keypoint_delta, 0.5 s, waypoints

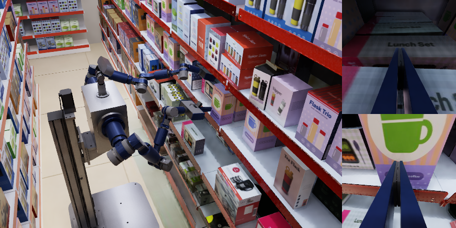R 233 1016 1536, 86 26 44, 45 3 -89, 0. L 333 961 1852, 83 44 34, 37 1 -93, 0. Base. Camera 1442, 0 56 83, 100 0 0

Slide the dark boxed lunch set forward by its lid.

R500500500 L496500478 B500500501
